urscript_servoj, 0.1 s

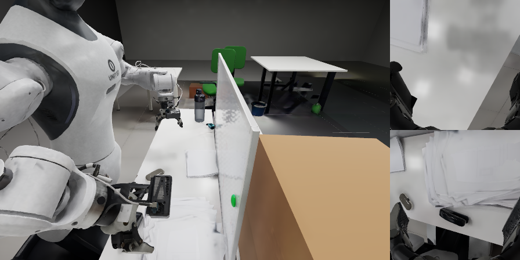R joints -120 -46 132 -134 -9 13 73, 310 -326 263, 52 38 -76, 4 -90 -42, 120. L joints 104 -34 -90 -132 37 -39 -75, 243 254 167, 9 -30 -95, -95 -32 1, 120. Camera 418 -589 646, -4 87 -49, 100 5 0
servoj([-2.1004, -0.7944, 2.3011, -2.3425, -0.1515, 0.2299, 1.2667]) # right
rq_move(0) # right
servoj([1.8212, -0.6012, -1.5754, -2.2990, 0.6440, -0.6814, -1.3141]) # left
rq_move(1) # left

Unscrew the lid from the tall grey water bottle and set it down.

servoj([-2.0804, -0.7646, 2.2864, -2.3383, -0.1098, 0.3223, 1.3061]) # right
servoj([1.7132, -0.4123, -1.5212, -2.2568, 0.5437, -0.7086, -1.3013]) # left
rq_move(0) # left
